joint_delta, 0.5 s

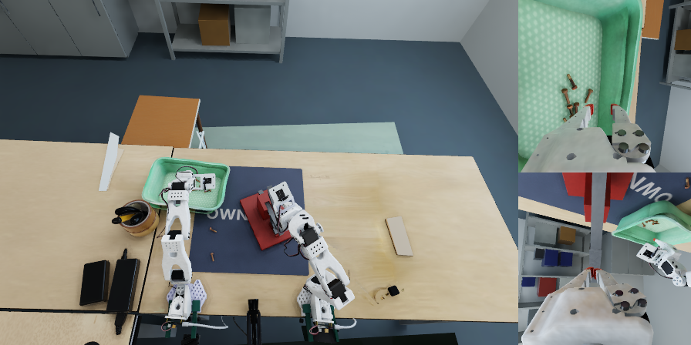R joints -37 -34 3 59 90, 203 -52 200, 73 43 -53, -52 85 -2, 0. L joints -6 31 -39 58 1, 347 221 91, 63 6 -78, 78 0 63, 20. Camera -103 -3 871, 52 -1 -85, 2 -100 2

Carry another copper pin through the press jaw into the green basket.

L533228768508499501
